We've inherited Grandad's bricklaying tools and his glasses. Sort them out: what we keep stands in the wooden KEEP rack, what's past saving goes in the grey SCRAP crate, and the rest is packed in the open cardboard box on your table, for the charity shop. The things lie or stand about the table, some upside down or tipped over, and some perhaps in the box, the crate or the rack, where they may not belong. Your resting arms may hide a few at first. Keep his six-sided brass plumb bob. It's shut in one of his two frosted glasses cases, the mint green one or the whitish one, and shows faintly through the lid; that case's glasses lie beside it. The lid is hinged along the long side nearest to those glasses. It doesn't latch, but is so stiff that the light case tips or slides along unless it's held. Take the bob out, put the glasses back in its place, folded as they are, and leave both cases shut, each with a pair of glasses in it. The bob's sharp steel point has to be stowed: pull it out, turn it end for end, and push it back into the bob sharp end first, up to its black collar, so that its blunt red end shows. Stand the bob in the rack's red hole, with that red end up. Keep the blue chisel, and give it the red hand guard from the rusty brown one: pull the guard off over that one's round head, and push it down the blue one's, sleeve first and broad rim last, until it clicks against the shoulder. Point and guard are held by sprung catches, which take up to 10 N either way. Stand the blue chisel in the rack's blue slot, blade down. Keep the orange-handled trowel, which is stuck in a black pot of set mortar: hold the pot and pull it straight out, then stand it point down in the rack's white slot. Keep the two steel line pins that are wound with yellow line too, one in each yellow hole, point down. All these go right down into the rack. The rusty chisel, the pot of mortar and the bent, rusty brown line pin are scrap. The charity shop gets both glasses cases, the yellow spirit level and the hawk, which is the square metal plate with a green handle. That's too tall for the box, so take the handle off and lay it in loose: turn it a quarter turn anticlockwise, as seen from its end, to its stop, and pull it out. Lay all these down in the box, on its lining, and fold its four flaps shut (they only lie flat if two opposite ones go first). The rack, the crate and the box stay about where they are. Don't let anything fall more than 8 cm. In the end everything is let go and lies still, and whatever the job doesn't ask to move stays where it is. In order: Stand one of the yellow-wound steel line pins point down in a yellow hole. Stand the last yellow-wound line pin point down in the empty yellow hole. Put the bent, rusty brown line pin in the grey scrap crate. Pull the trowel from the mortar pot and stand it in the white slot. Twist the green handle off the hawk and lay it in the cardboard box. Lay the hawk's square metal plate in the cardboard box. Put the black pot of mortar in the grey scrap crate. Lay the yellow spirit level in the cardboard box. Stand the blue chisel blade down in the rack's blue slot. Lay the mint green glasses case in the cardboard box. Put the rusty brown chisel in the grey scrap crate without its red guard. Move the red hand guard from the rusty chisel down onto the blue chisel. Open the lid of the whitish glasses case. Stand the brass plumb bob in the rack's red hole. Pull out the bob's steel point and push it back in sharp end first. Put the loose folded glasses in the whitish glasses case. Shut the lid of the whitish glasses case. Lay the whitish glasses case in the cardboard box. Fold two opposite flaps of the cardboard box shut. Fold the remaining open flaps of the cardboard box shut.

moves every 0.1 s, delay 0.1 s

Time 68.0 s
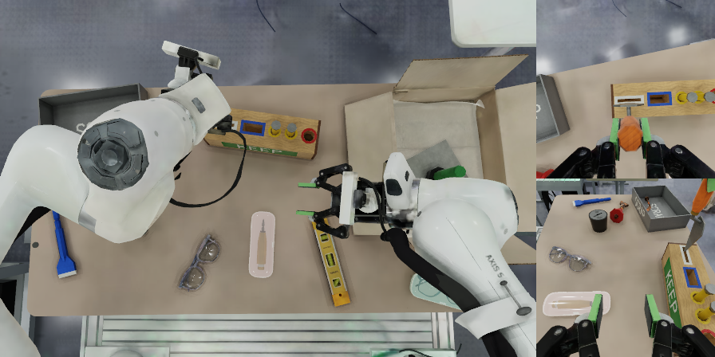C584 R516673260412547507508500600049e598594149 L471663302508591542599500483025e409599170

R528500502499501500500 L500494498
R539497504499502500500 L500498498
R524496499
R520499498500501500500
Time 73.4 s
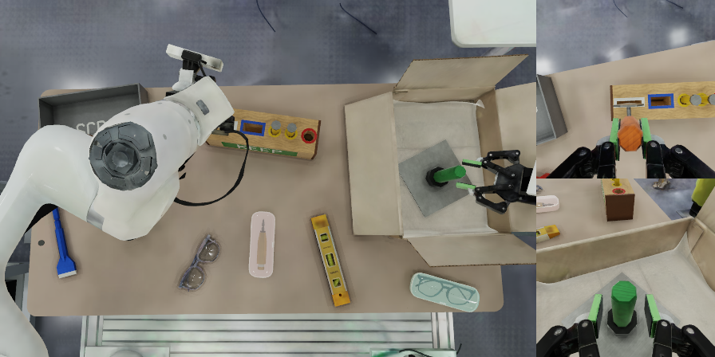C584 R607697275416547527531501595050e613601169 L472666302507590542599500483025e410599171

R493505503500500500460 L501524501
R498502502500500500460 L501521502
R502500501500500500460 L500513501
R501501501500500500463 L500510501
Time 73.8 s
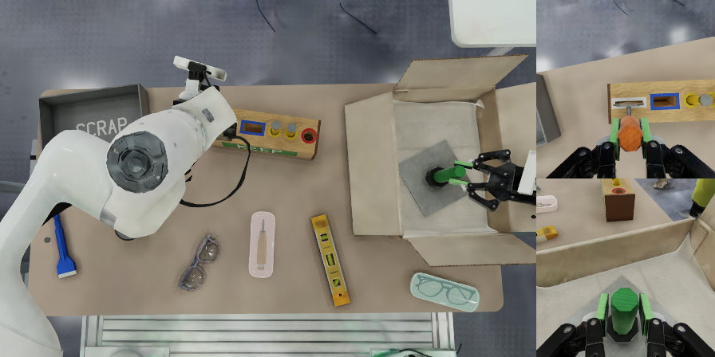C584 R605698276416547527531501595028e613601170 L472676302507590542599500483025e410600172

R500501501500500500471 L501510501
R500501501500500500471 L501511501
R500501501500500500471 L501509501
L500507501
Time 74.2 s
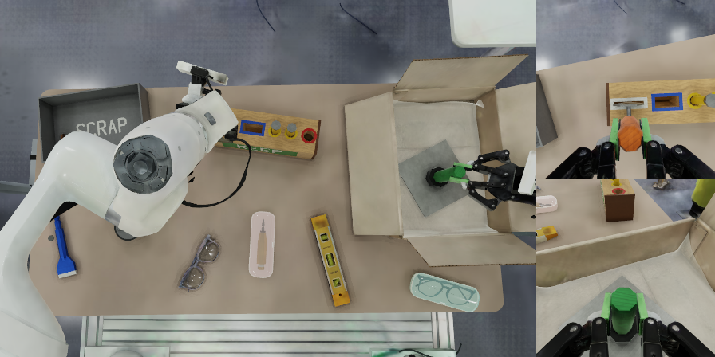C584 R605698276416547527531501595028e613601170 L472679302507590542599500483025e410600173

L501504501
L501505501
L501506501
L500506501
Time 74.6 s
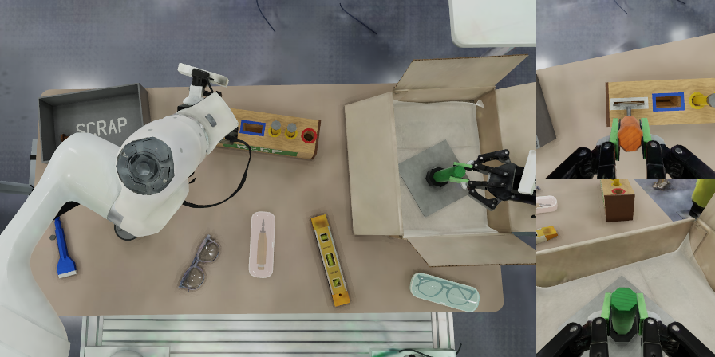C584 R605698276416546527531501595028e613601170 L472681302507590542599500483025e410600174

L500503502
hold
hold
hold
L501501501501500500514
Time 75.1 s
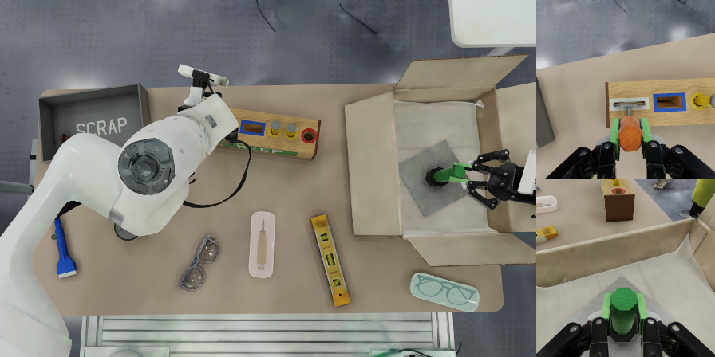C584 R605698276416546527531501595028e613601170 L471682302507590543599500483025e410600174

L501501501501500500512
L501501500500500500512
L500500500500500500505
L500500500
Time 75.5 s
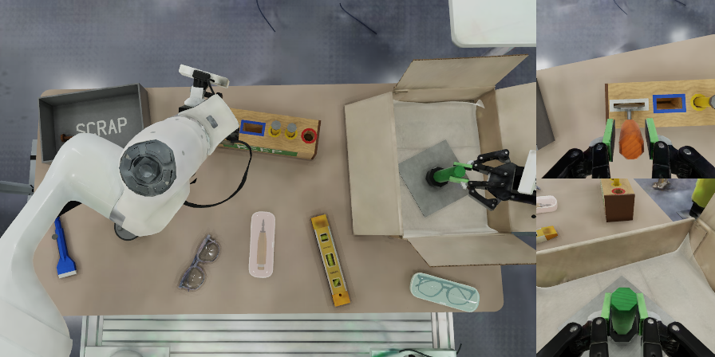C584 R605698276416546527531501595028e613601170 L472682303507590543599500483038e410600174

hold
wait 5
L500486500
L500473500
L499464498
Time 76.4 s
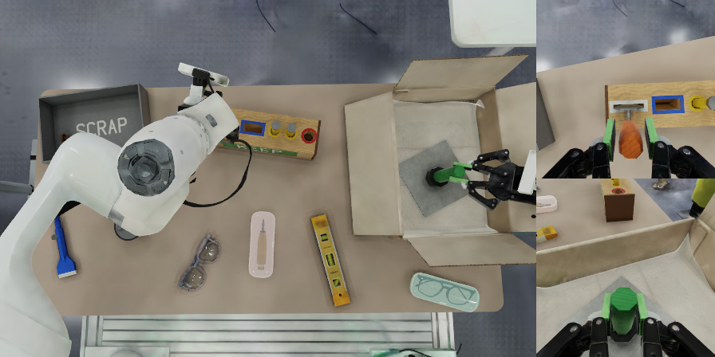C584 R605698276416546527531501595028e613601170 L472679303508589544599500483037e410600173

L499467497
L500483499
L500496500
L501503500
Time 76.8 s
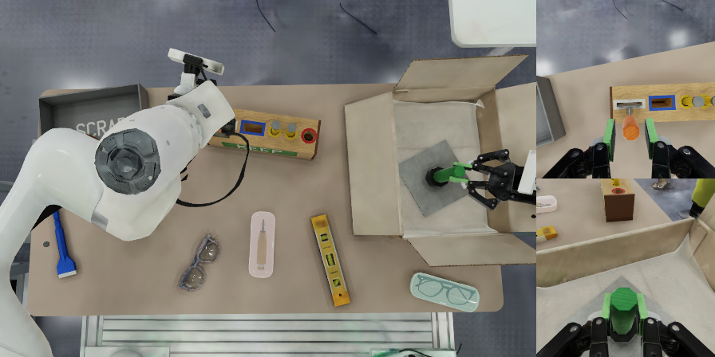C584 R605698276416547527531501595028e613601170 L472668303507590544599500483037e410599171

hold
hold
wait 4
R500485500 L501501490499500494500
R500470500 L503503481498500489500
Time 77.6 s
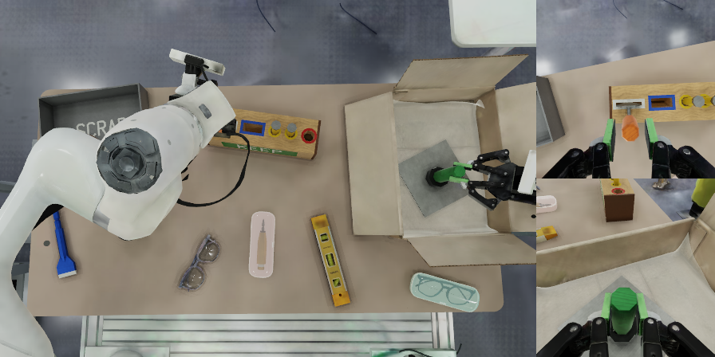C584 R605698277416547527532501595028e613600169 L473669302510590543599497484037e409598169

R499457498 L502504475498501487500
R498467497 L501503484499500492500
R498472496500501501490 L503503486499500492500
R498468497 L503503483499500490500
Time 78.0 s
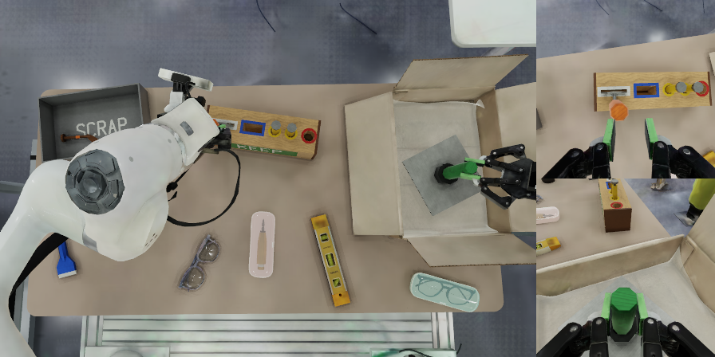C584 R605687277417547528532501595028e612598163 L474670295522589541597483484037e408596163

R498454497 L503504476499501487500
R498467496 L500502483499500492500
R489477493499501501490 L502503484499500491500
R479477490 L503503482499500489500
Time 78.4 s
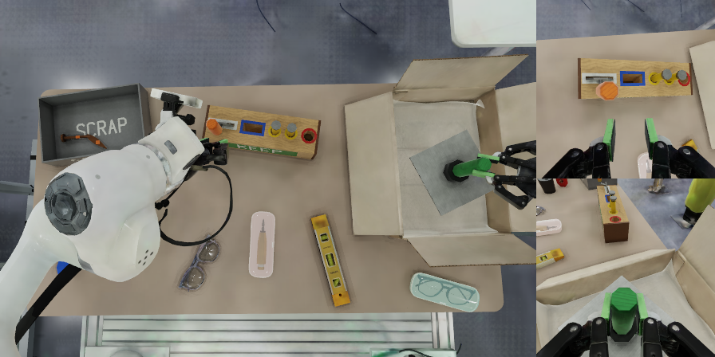C584 R604676277417547529534501594028e611596156 L475671287535585539594468485037e407594155

R473465488 L502504475499500486500
R485475491 L500501485499500492500
R484489490499501501490 L502501487499500493500
R474492488 L503503484499500490500
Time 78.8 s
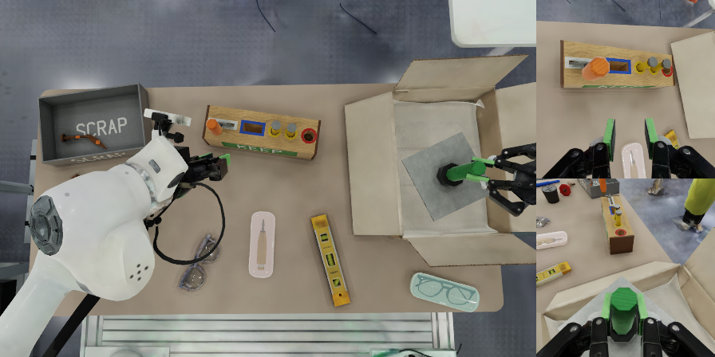C584 R597667274417547530535500594028e609594148 L476672280546580537588455486037e406593150

R462484485501502501490 L503504476499500487500
R477485489 L499502484500499492500
R480492488 L501502486499500492500
R474494488 L503503483499500489500
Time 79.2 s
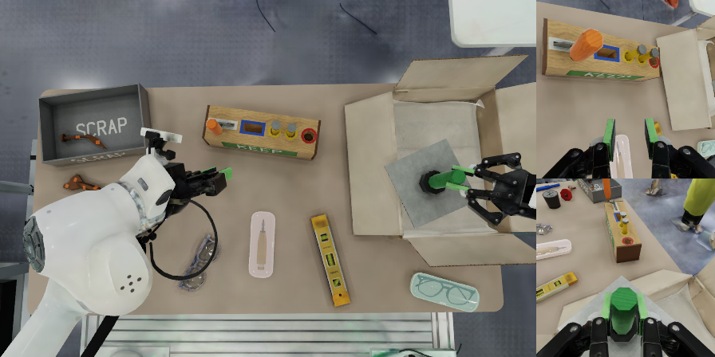C584 R586665269418547532537500593028e607594139 L478674273557574536581443488037e405593145

R462491485500501501490 L502504477499500487500
R476490488 L500501484500499492500
R479492488 L501501485499500492500
R474493488500501501490 L502503483498500489500
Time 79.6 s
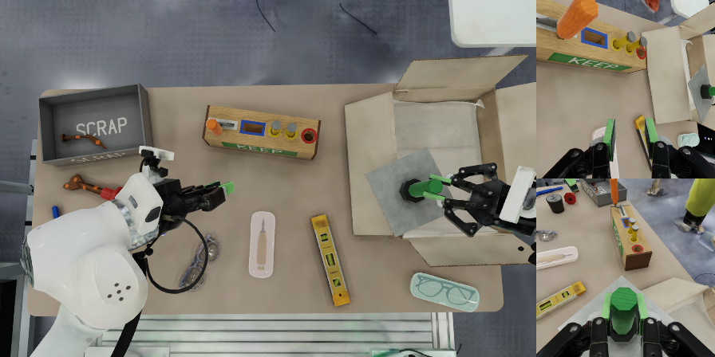C584 R575664265418548533537500593028e606594131 L480675266568565535571431490037e403593140

R463492485 L502504477499500487500
R476492488 L500501485500500492500
R480492489500501502490 L502502485499500492500
R474493489 L503503483498499489500
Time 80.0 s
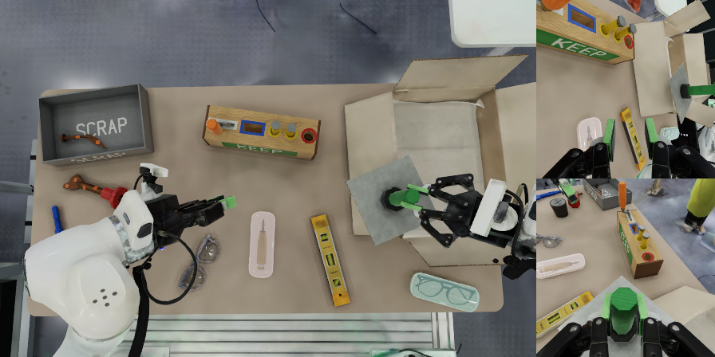C584 R564664261419548534538500592028e605594125 L481676259576556533562422491037e401593137

R462492484500502501490 L503505477499499487500
R476492489 L501502484500499492500
R480492489 L502502486500500492500
R474492488 L504503483499500489500
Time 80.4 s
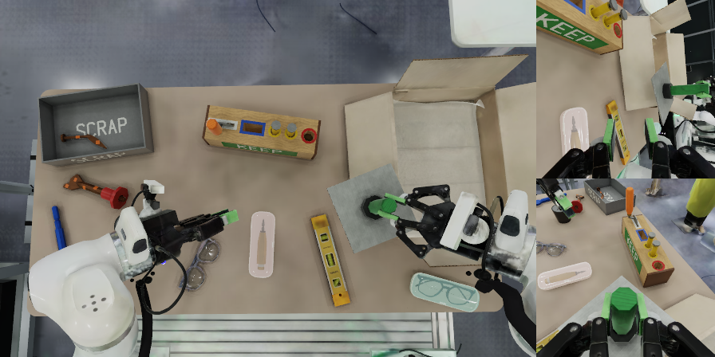C584 R553663257420548536540500591028e604595120 L483677252583545533550413493037e399593134

R463492484500501501490 L504506478499500487500
R476493489 L501503486499499492500
R479493490 L503503487499499492500
R474492489500501502490 L506504484499499489500
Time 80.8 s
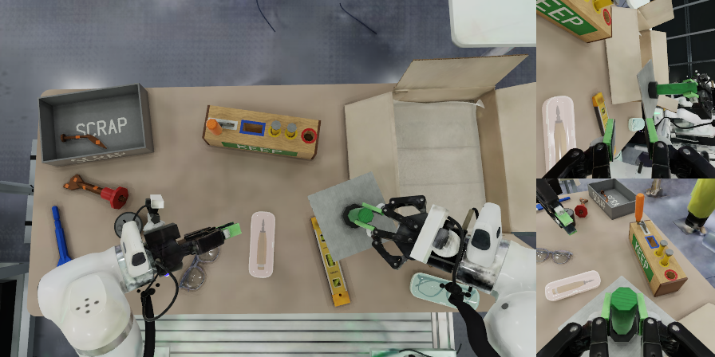C584 R542663252420548536541500591028e604596116 L485679245589533532536407495037e398593133

R463492485 L507508479499499487500
R476493488 L503505487499499492500
R480493490 L506504490499500492500
R476492490500501502490 L509505489499500490500
